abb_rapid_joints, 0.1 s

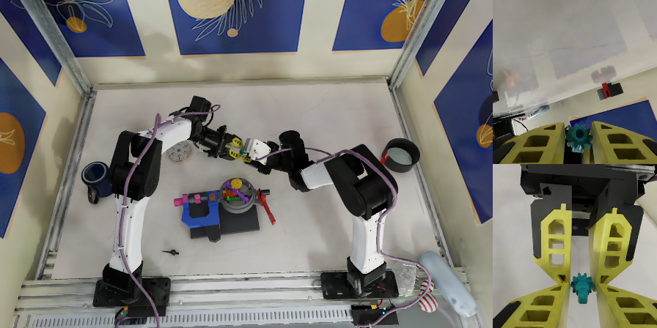R joints 27 113 48 41 -29 -37, 395 -12 80, 49 79 -37, 85 -34 40, 18. L joints -20 131 95 -34 55 -93, 409 6 67, -11 -83 -55, 90 -31 29, 17. Camera -175 -7 977, 51 0 -86, -3 -100 -1
T_ROB_R: MoveAbsJ [27.3,112.8,48.1,40.5,-28.7,-37.1], vmax, fine, tool0;
T_ROB_R: g_MoveTo 17.7;
T_ROB_L: MoveAbsJ [-20.3,131.2,95.5,-33.7,54.8,-92.8], vmax, fine, tool0;
T_ROB_L: g_MoveTo 17.3;

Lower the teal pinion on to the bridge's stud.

T_ROB_R: MoveAbsJ [27.4,113.5,48.2,40.7,-28.3,-37.3], vmax, fine, tool0;
T_ROB_R: g_MoveTo 17.0;
T_ROB_L: MoveAbsJ [-20.3,131.2,95.5,-33.7,54.7,-92.8], vmax, fine, tool0;
T_ROB_L: g_MoveTo 0.0;
